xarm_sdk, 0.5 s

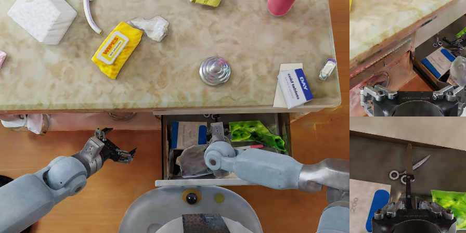R 395 -126 130, 45 -12 -88, 7 -98 17, 20. L 333 217 336, 44 -37 -82, -64 -77 1, 103. Camera 171 54 1426, 21 0 -98, -2 -100 0
right.set_servo_cartesian([394.8, -125.8, 129.8, 169.3, -25.9, 8.5])
right.set_gripper_position(164)
left.set_servo_cartesian([332.5, 216.8, 336.2, 179.6, -35.1, -39.8])
left.set_gripper_position(847)

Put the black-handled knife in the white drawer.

right.set_servo_cartesian([397.8, -127.0, 112.5, 168.8, -25.5, 8.6])
right.set_gripper_position(253)
left.set_servo_cartesian([332.5, 216.7, 336.1, 179.6, -35.1, -39.8])
left.set_gripper_position(848)
